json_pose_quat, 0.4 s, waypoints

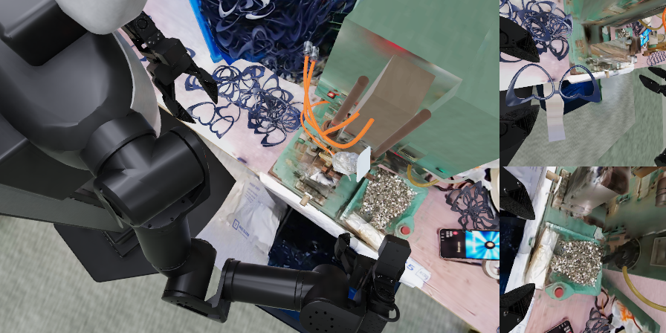R 271 -545 136, 50 28 -82, 49 -87 0, 92. L 171 -74 174, 4 -76 -65, -100 -9 4, 64. Camera 44 -390 1204, 12 14 -98, 77 -64 0
{"right": {"position": [0.271, -0.545, 0.136], "rotation": [0.076, -0.921, -0.244, -0.294], "gripper": 0.092}, "left": {"position": [0.171, -0.074, 0.174], "rotation": [0.296, 0.677, -0.606, 0.294], "gripper": 0.064}}

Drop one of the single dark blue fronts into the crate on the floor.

{"left": {"position": [0.180, -0.059, 0.163], "rotation": [0.221, 0.607, -0.717, 0.261], "gripper": 0.050}}
